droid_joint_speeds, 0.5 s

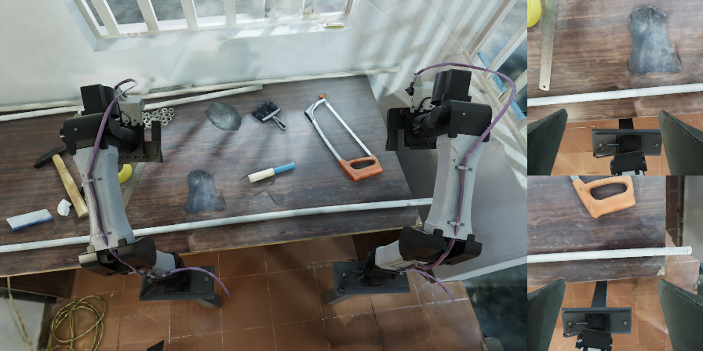R joints -12 85 111 -86 -5 -11, 276 -348 316, 51 -1 -86, 0 -100 1, 87. L joints 11 85 110 -88 6 10, 267 339 308, 47 -2 -88, -1 -100 1, 87. Camera -147 20 984, 46 1 -89, -3 -100 -2

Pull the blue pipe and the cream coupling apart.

[0.31, 0.08, -0.11, 0.04, 0.26, 0.50, 0.06, -0.21, -0.19, -0.46, 0.36, 0.04, 0.05, 0.06]
